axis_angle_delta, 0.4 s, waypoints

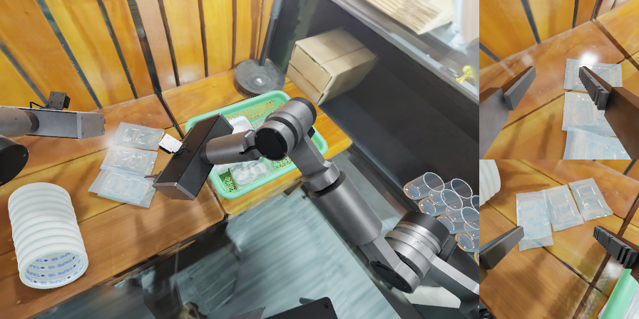R 547 122 101, 41 54 -74, 79 -62 -1, 81. L 687 271 106, 62 -16 -77, -26 -97 0, 50. Camera 286 68 559, 44 -23 -87, -26 -96 12

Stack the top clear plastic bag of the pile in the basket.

right position: -3.0 5.7 -0.6; rotation: 0.09 -0.12 0.99 7.3; gripper: 8.0
left position: 0.0 0.0 0.0
